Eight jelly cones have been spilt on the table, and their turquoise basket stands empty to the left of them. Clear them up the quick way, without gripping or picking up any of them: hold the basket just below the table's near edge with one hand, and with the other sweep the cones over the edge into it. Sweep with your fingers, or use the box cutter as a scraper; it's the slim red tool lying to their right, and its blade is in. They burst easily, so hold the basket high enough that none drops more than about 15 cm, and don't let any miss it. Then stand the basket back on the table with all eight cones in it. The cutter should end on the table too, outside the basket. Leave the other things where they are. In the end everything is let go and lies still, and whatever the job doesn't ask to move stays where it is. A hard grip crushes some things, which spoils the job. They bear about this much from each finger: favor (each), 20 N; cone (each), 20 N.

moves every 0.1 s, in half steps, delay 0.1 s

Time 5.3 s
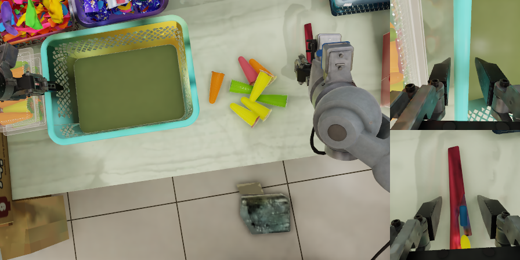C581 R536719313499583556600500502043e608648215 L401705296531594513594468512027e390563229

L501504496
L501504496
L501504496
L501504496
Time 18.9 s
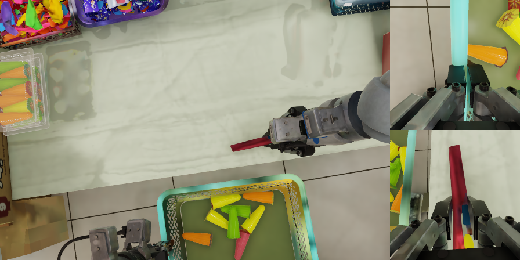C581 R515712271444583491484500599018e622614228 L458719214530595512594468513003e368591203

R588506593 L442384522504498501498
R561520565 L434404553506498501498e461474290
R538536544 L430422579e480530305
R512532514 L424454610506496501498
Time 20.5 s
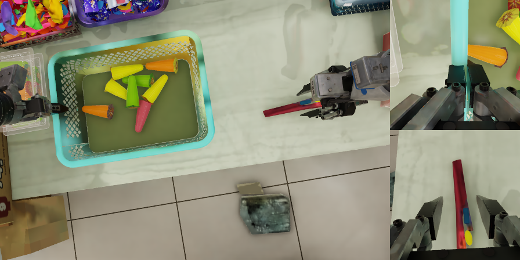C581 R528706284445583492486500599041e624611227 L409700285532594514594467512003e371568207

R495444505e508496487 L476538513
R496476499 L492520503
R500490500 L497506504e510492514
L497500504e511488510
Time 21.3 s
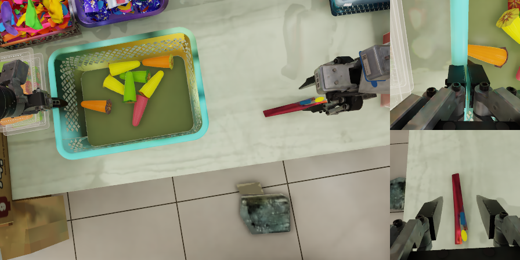C581 R527696285445583493486499599041e626608225 L406706288531594513594468512003e375569214

hold
hold
L498498502500500500524
L498498502500500500524
L494488499500500500519
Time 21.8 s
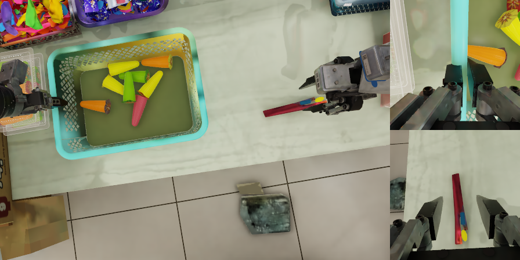C581 R527696285445583493486499599041e626608225 L406705289531594514594468513014e375568214

L493480495500500500505e515466506
L485452492e515446494
L476432484
L474422486
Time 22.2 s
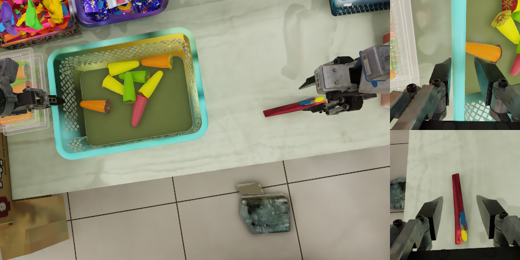C581 R527696285445583493486499599041e626608225 L403696287530594514594468513026e377561212

L476422486
L483444490e516448484
L490464497e529452506
L491488491
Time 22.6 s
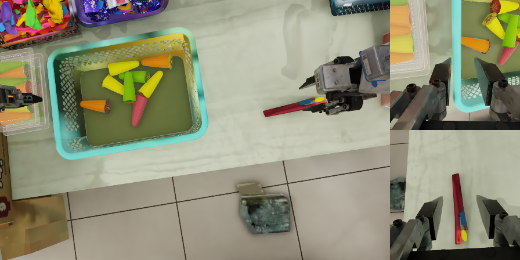C581 R527696285445583493486499599041e626608225 L399685286531594514594467513026e377554207

L495498493
L501502496
hold
hold
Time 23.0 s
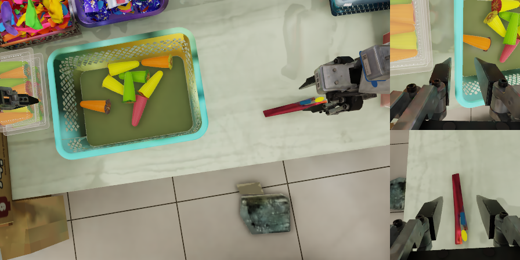C581 R527696285445583493486499599041e626608225 L399684285530594514594468513026e379551208

hold
hold
hold
hold
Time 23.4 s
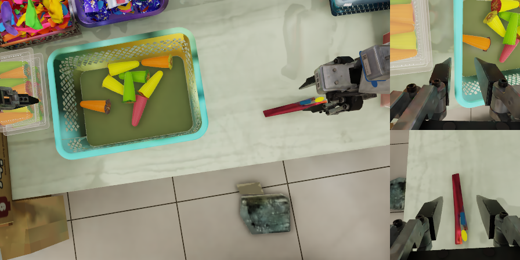C581 R527696285445583493486499599041e626608225 L399684285530594514594468513026e379551208

hold
hold
hold
hold
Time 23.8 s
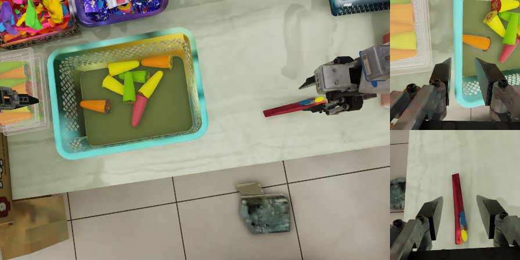C581 R527696285445583493486499599041e626608225 L399684285530594514594468513026e379551208

hold
hold
hold
hold
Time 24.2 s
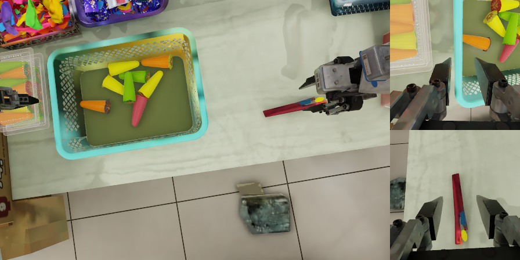C581 R527696285445583493486499599041e626608225 L399684285530594514594468513026e379551208

done
